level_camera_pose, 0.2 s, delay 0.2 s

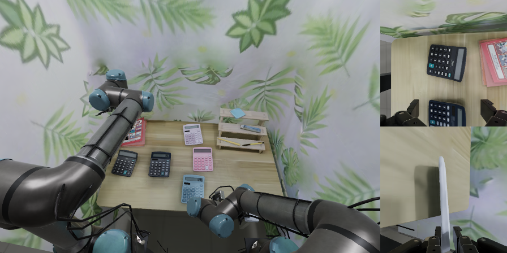R 284 934 221, 82 57 3, 57 -82 1, 21. L -295 742 557, -1 98 -22, 4 22 98, 88. Camera 986, 2 77 63, 100 -2 0
R571734305582557503557418501021 L426685389499598478504522598088

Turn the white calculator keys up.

R571732305582557503557418502000 L426685389499598478504522598087
